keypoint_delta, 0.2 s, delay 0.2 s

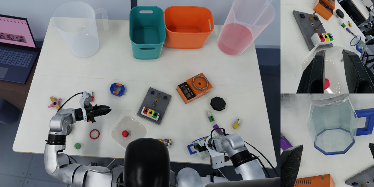R 284 902 175, -4 98 18, -97 0 -23, 81. L -122 835 302, 92 26 30, 40 -63 -67, 20. Camera 990, 1 91 41, 100 -1 0

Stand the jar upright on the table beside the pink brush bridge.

R502503496503501495495499493 L500500500502497497498503503
